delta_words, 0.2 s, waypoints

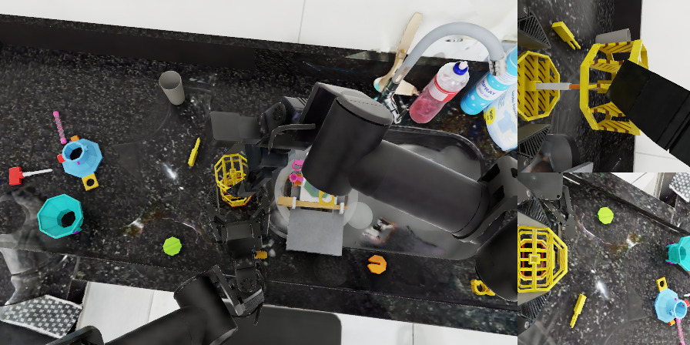R -56 732 236, -49 87 -6, -14 -1 99, 71. L -52 841 247, -13 28 95, 99 0 14, 85. Camera 884, 0 95 31, 100 0 0

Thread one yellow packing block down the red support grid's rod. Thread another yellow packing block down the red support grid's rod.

R down 7 close 16 L right 0 tipaway 0 open 1
